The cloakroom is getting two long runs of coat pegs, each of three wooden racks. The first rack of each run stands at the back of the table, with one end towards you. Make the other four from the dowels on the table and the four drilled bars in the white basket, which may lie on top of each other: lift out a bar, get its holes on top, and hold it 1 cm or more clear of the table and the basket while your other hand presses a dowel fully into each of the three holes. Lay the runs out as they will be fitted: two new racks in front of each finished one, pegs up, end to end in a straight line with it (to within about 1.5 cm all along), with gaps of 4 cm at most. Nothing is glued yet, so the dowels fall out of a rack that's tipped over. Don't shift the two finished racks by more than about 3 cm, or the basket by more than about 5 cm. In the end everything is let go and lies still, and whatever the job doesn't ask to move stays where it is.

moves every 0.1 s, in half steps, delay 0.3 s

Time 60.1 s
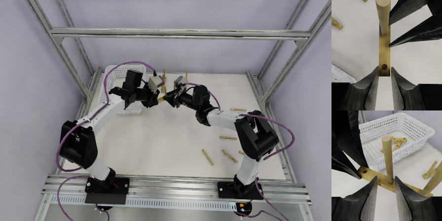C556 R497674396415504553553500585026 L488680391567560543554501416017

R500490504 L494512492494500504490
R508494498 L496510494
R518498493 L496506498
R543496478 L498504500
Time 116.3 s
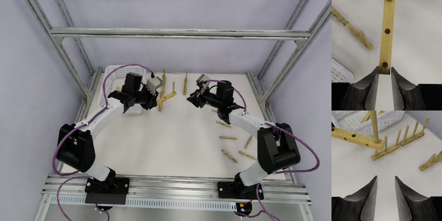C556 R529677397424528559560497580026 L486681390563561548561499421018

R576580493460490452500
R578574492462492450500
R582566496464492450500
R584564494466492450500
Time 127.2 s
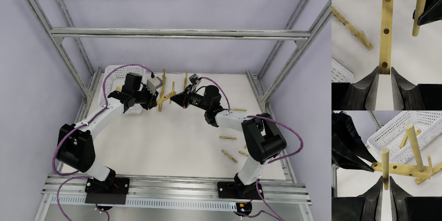C556 R504671393413498550544541579008 L486681390563561548561499421017

R483438519520512509493
R485444521518512507493
R485450521518512505493
R485456521516510503493
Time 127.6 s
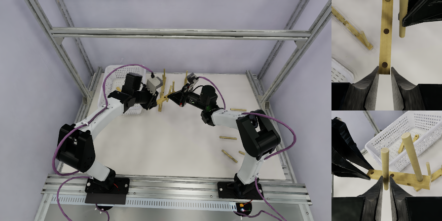C556 R502672395415498552546542578008 L486681390563561548561499421017

R487456521518510503493
R487452519518508505493
R487448517520508505493
R487442517520506507493
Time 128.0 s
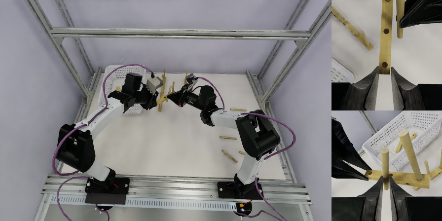C556 R501674395416500554549542576008 L486681390563561548561499421017

R485440515522506507493
R487440515522504507493
R487438515522504507493
R489442513520504507493
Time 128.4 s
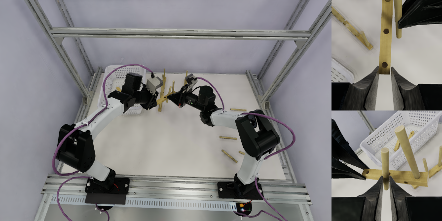C556 R501675396417502555551542575008 L486681390563561548561499421017

R492456508516504507493
R498474504510502506493
R500486502506502504493
R502494502
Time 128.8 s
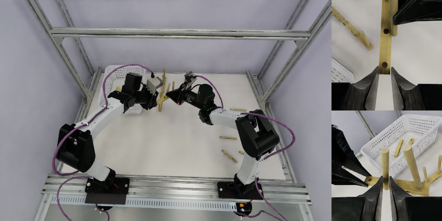C556 R500669397417496556551538577008 L486681390563561548561499421017

hold
hold
R500504498
R500506498
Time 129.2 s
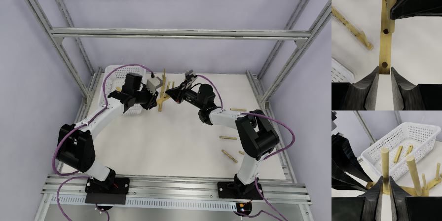C556 R500667398418493557551536578008 L486681390563561548561499421017

R500504498
R500506498
R500506498
R500504498
R500504498
R498512502494504498493
R498518504492508496493
R496524506490510494493
R496528506490512492493
R496528506490512492493
R498526506492512492493
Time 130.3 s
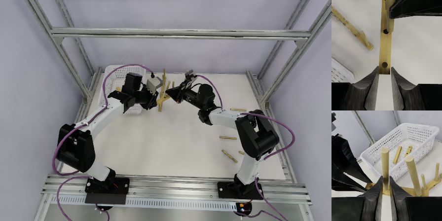C556 R499667398419493558552536577008 L486681390563561548561499421017

R500526504492510492493
R502520504494506492493
R502516504496504494493
R502512502
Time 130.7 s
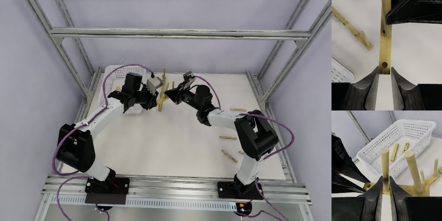C556 R498670399422497563557538573008 L486681390563561548561499421017

R502510502
R502510500
R500510500
R500510500
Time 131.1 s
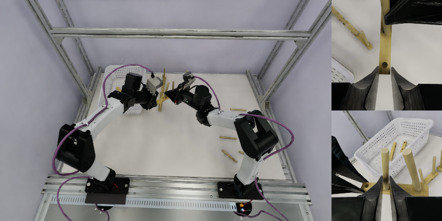C556 R499670399423498564558538572008 L486681390563561548561499421017

R500510500
R500508500
R502508500
R502508500
R502506500 L502496502
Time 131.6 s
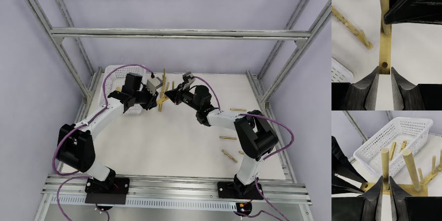C556 R498671399423499564559538572008 L486682389563561548561499421017

R502506500 L502496502
R502506500
R500506500 L500496504
R500506500 L500496502
R500506500 L500496502
R502504500
R502504500
R500504500
R500504498
R500504500
R500504500500502498493
R500504502504504496493
R500504502506504494493
R502504504510502490493
R500500502514500491493
R502500504514500489493
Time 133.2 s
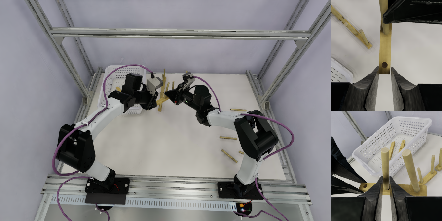C556 R499672399424501565561536571008 L486681389563561548561499421017

R500500500519498485493
R498500496525494481493
R496500492531490479493
R494500490533486476493
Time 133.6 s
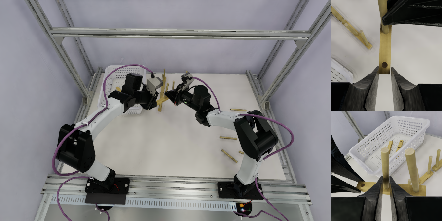C556 R498672399423501564561530573008 L486681389563561548561499421017

R491500488535484476493
R489500486535484476493
R491500488525488483493
R494500492516492489493
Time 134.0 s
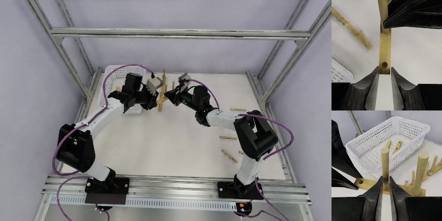C556 R497672398420500560559514579008 L486681389563561548561499421017

R496500494508494496493
R498500494504496498493
R498500496
R498500496
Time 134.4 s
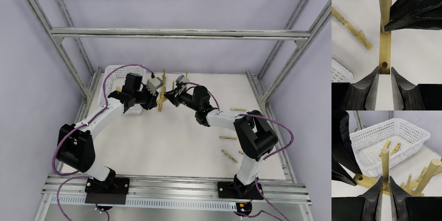C556 R497672397417500556556502583008 L486681389563561548561499421017

hold
R498500498500500500519
R498500498500500500519
R500500498500500500517
